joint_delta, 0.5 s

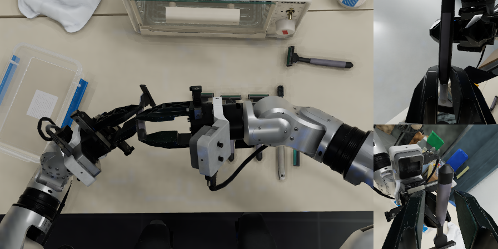R joints -94 -59 87 -8 54 -35 19, 249 71 243, -4 100 -3, 77 5 63, 28. L joints -33 58 -40 10 -44 -67 -24, 273 83 213, 28 -81 51, -62 -56 -55, 11. Camera 150 -6 842, 17 4 -99, -2 -100 -4

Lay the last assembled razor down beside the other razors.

R499505498511503496506472 L501500500500500500500489
